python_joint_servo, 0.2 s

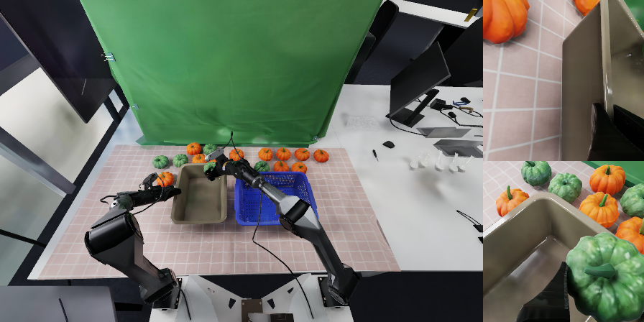R joints 43 139 -131 8 39 -6, 463 166 122, 47 57 -68, 73 -68 -7, 79. L joints 32 101 -52 -67 58 62, 361 325 89, 53 -58 -62, 4 -72 70, 11. Camera -68 57 852, 62 -3 -78, -1 -100 3
right.servo_j([0.746, 2.429, -2.289, 0.139, 0.673, -0.097])
right.gripper.move(0.079)
left.servo_j([0.565, 1.761, -0.901, -1.171, 1.018, 1.080])
left.gripper.move(0.011)

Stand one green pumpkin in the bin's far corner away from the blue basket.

right.servo_j([0.770, 2.446, -2.325, 0.092, 0.653, -0.049])
right.gripper.move(0.073)
left.gripper.move(0.005)
